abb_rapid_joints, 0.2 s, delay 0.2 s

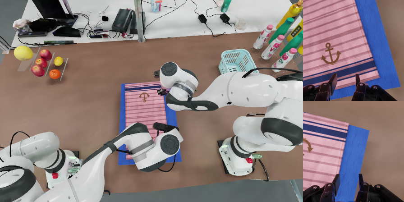R joints -25 -12 78 -138 -1 138 40, 332 -148 191, 20 -8 -98, 23 -96 13, 40. L joints 19 -48 -101 -110 -38 113 -51, 21 -56 191, 22 7 -97, -25 -96 -13, 40. Camera -193 -24 1134, 45 -1 -89, -7 -100 -2
T_ROB_R: MoveAbsJ [-25.3,-11.9,77.5,-137.7,-1.4,138.5,39.9], vmax, fine, tool0;
T_ROB_R: g_MoveTo 39.8;
T_ROB_L: MoveAbsJ [18.9,-48.3,-100.7,-110.4,-37.5,112.8,-50.8], vmax, fine, tool0;
T_ROB_L: g_MoveTo 39.9;

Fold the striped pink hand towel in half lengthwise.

T_ROB_R: MoveAbsJ [-60.1,-11.0,107.5,-129.9,6.4,134.6,38.3], vmax, fine, tool0;
T_ROB_R: g_MoveTo 39.6;
T_ROB_L: MoveAbsJ [30.1,-48.2,-106.0,-103.6,-43.4,111.2,-53.1], vmax, fine, tool0;
T_ROB_L: g_MoveTo 39.3;
